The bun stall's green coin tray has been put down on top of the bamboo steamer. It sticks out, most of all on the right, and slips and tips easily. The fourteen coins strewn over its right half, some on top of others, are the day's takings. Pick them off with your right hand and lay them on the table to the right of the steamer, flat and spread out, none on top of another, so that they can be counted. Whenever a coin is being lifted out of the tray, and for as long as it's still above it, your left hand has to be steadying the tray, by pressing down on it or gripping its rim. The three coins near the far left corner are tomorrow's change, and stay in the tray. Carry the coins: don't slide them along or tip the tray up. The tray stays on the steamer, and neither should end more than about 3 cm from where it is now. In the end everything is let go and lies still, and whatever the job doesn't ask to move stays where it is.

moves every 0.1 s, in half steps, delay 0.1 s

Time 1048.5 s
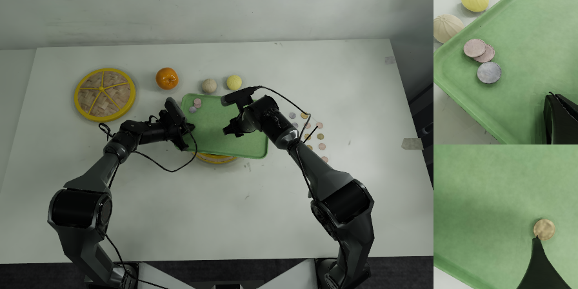C568 R518702347488596525591501541035 L479708345563568538552499414000

R496502500
hold
hold
hold
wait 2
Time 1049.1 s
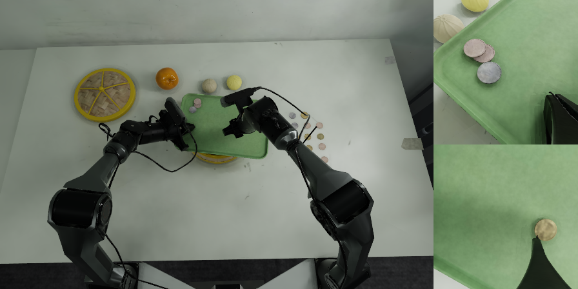C568 R518703347488596525591500541035 L479708345563568538552499414000

hold
hold
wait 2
R494514506
R488528511
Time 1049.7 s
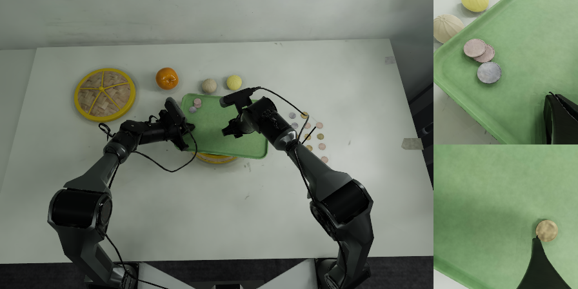C568 R517703347489596525591500542035 L479708345563568538552499414000

R488536511
R489536510
R493528507
R498524503
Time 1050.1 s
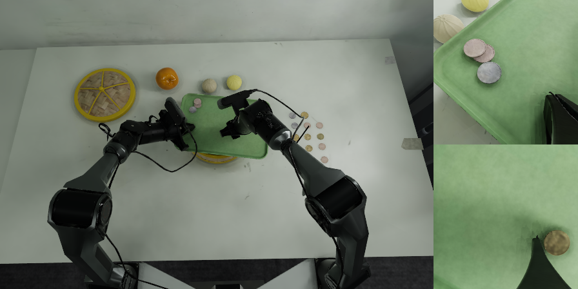C568 R516709348489596525591500542035 L479708345563568538552499414000

R499514502500502500495
R500508500500502500495
R504508498498502499495
R504508498498500499495
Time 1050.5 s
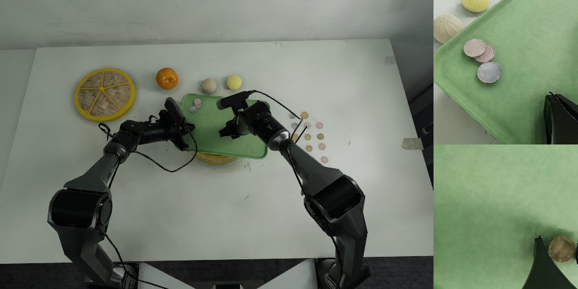C568 R515710349488596526591500541029 L479708345563568538552499414000

R504506498497500498495
R506506499497500498495
R507506497497500498495
R507506497497500498495
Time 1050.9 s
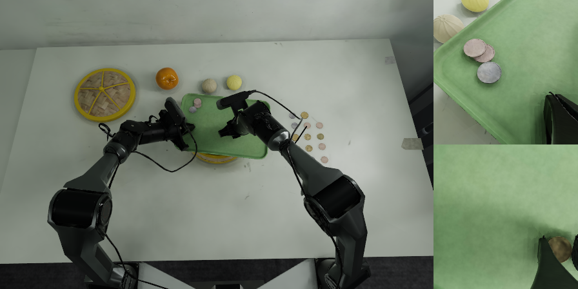C568 R515710349488596527591500541023 L479708345563568538552499414000

R507482497498500499495
R507458497498500499495
R507440497500500500508
R503424499
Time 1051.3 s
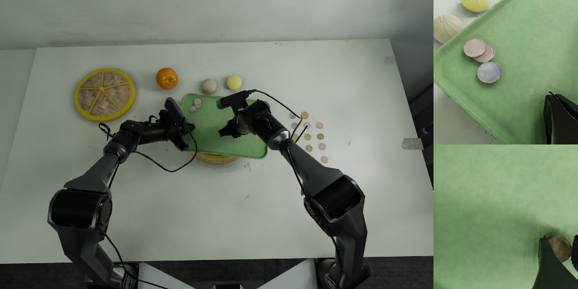C568 R515707349489596526591500541022 L479708345563568538552499414000

R504446498
R504474498
R505496496
R505504496498500499500
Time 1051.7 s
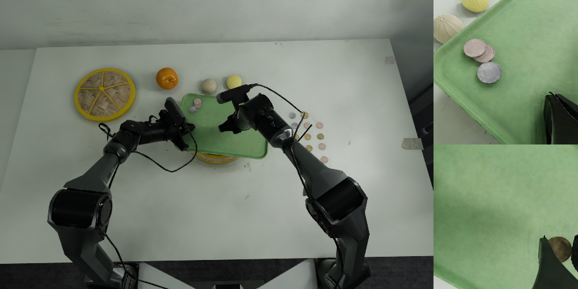C568 R515702349488596526592500540023 L479708345563568538552499414000

R504508498
R503504499498500499500
hold
hold
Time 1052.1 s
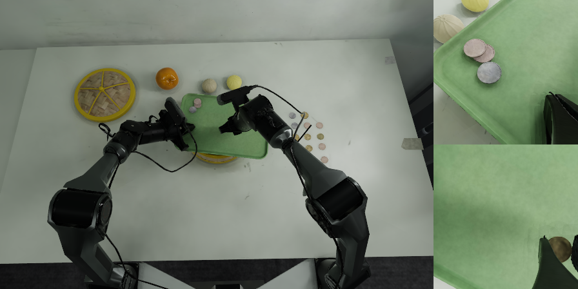C568 R515703348489596526592500540023 L479708345563568538552499414000

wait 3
R525498490
R548494481
R569492473500502500500
R580484475503504502500
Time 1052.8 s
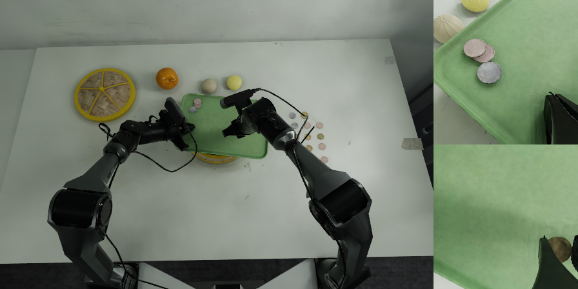C568 R522704345491597524591499541023 L479708345563568538552499414000

R580482475504504505500
R577484473504504505500
R578486472504504505500
R578488472504504505500
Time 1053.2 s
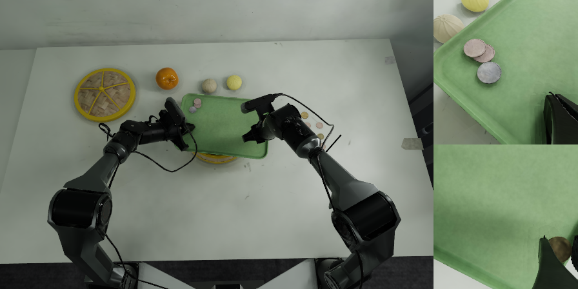C568 R536702340492597524592498538023 L479708345563568538552499414000

R578496472504504505500
R575502472502504504500
R572516473502504504500
R569526473502504504500
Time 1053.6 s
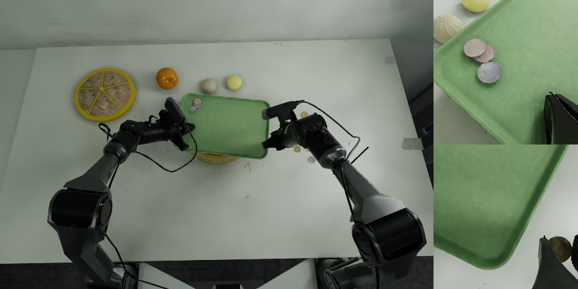C568 R549703335492597524593499536023 L479708345563568538552499414000

R565540477505504503500
R558548480505506503500
R554552483505506503500 L501482498
R553554484505506503500 L501464498
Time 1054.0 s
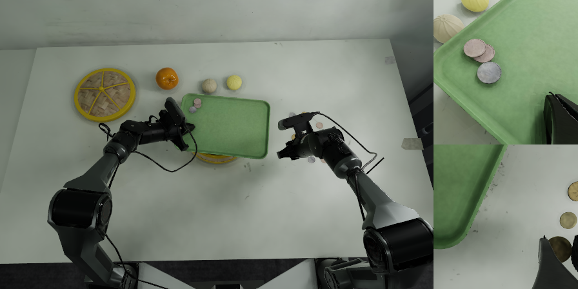C568 R560712330492597524594499534023 L479708345563568538552499414000

R543550489505504503500 L501468498
R532548495505504503500 L503470499
R518546498505502503500 L505470503506504499500
R513550499 L507470504507504497500
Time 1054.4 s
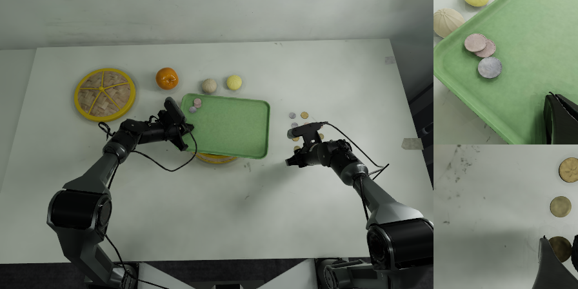C568 R566720328492596526594499533023 L478708344561570537553498415000

R507542500 L507470504507502497500
R503534502 L507470504507502497500
R502520501502502501514 L507470504507502497500
R503512499502504501511 L505470503505504496500
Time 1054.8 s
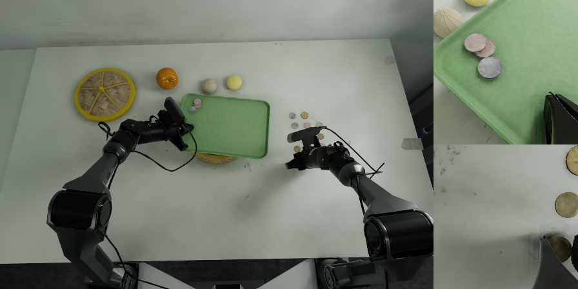C568 R566726328491596527594499533029 L478708344561570537553498415000

R503506499 L505470503505504496500
R501506498 L505470503507502497500
R501504498 L508470503507504497500
R501504498 L508472503507504497500
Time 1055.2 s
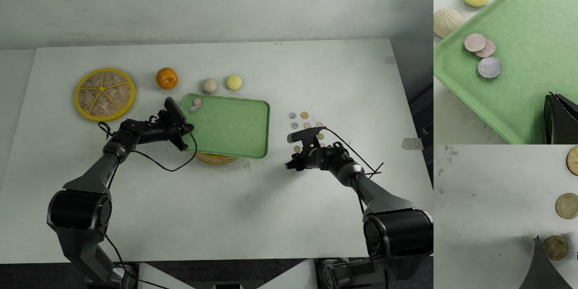C568 R566726328491596527594499533034 L478708344561570536552498415000

R502474497 L507472504505502496500
R502446497 L507472504505502496500
R502444497 L507470504505502496500
R507430500502504501507 L507470504507502497500
R512422500502506501507 L507472504507502497500
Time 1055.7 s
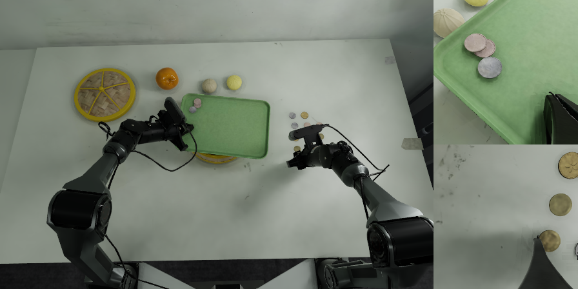C568 R566718328491596526595500532037 L478708344561570536552498415000

R516410501503506502500 L507472504507502497500
R514432500502506501500 L505470503505502496500
R522428500506514502522 L503438502505502496500
R528418501508524503522 L502406501505502496500
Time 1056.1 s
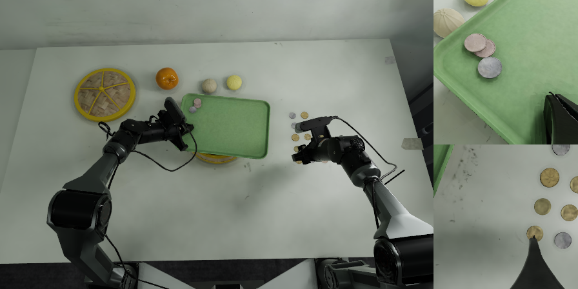C568 R568706328491596528595500530052 L478708344561571536552498415000

R536406504511530502530 L493382493505502496529
R540406504512530503520 L483362489509502494529
R537420502511526502521 L471370482510502492540
R532432502508522503513 L465388477510502492540
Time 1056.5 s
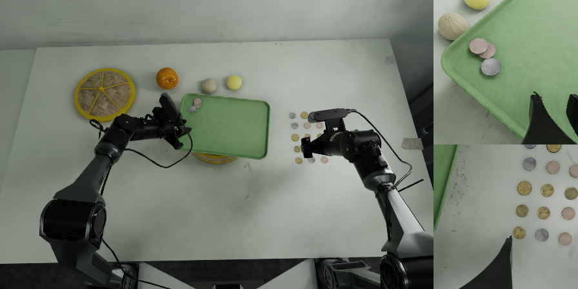C568 R574692330495594535599499515087 L473697342560572535552498415039

R523452501506516502512 L476412482510502492540
R517468499503510502507 L488428485510502492540
R511478498503508502500 L496438488507504493528
R510482499503506502500 L499442487507504493512
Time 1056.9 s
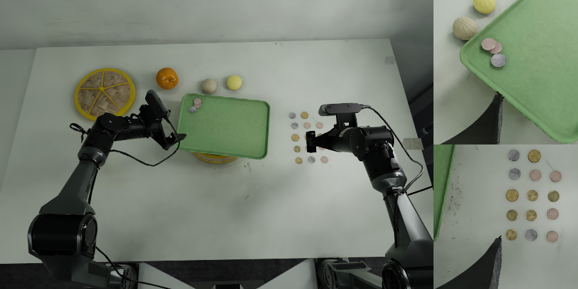C568 R576687330497593536600500509100 L468692340560572536553499415097

R507482500504506500500 L499442487507504493500
R507484500 L500444493509502494500
R506486499 L506448494509504494500
R504488498 L510450495509504494500
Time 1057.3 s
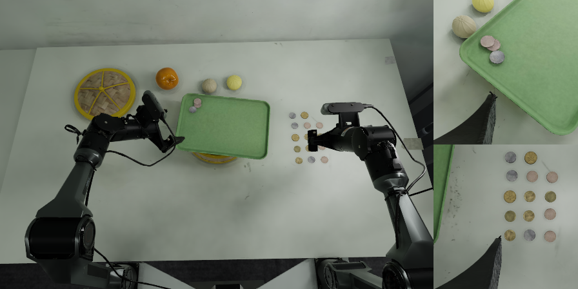C568 R577686330498593537600500507100 L467691339560572535552498415098

R504490498 L512450496510504492500
R503490499 L511450498510504492500
R503490499 L511450498509502494500
R503490499 L513448499510502492500
R503490499 L513448499510502492500
R503492499 L511448498510504492500
R503492499 L512446500510502492500
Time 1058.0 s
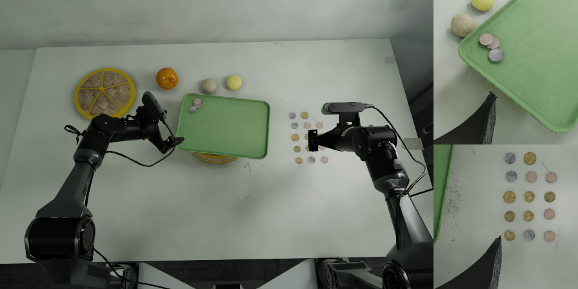C568 R577685330498593538600500507100 L466691338560572535552498415098

R503496499 L513446499510502492500
R503496499 L513446499510502492500
R503496499 L513448499510504492500
R503498499 L513448499510504492500
L513448499510502492500
L512448500510502492500
L512448500510502492500
R503498499 L512448500510502492500
L513448501510502492500
R500500500 L500500500500500500500
L500500500
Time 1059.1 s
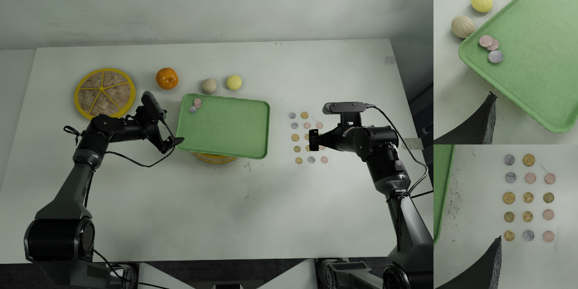C568 R577684330498592538600500507100 L467691338560572535552498415098

L502496501
L503486502
L504482505
L504482505
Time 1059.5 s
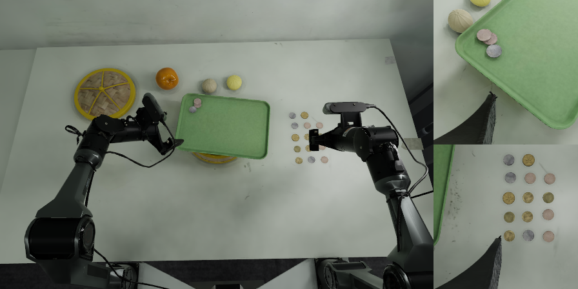C568 R577684330498592538600500506100 L466693337559573533552497414098

L504482505
L504480505505500496500
L504480505505500496500
L504482505
L504480505
L506480506505500496500
L506480506505498496500
L506480506505498496500
L506478506505500496500
L506476506505500496500
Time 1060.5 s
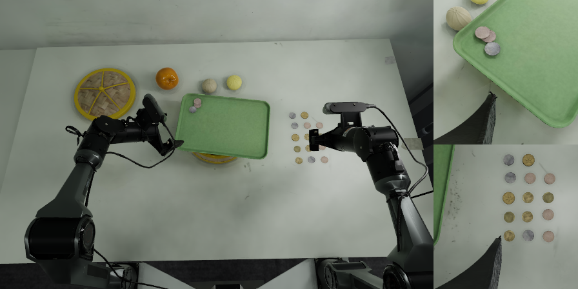C568 R577684330498592538600500506100 L466693337559573533552497414098

done
